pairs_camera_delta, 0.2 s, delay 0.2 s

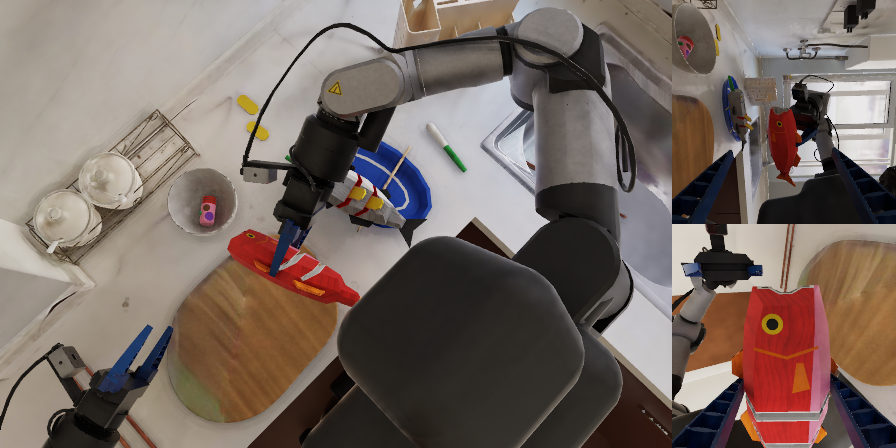R -81 59 843, -38 87 30, 22 -23 95, 77. L -272 169 818, 51 -84 18, 0 -21 -98, 96. Camera 1240, 0 -21 -98

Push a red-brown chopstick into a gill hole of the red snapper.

R: position x=+33 y=-9 z=-2 rotation rx=+15.5 ry=+5.3 rz=-2.5 grip=-40 | L: position x=+0 y=+0 z=+0 grip=+1
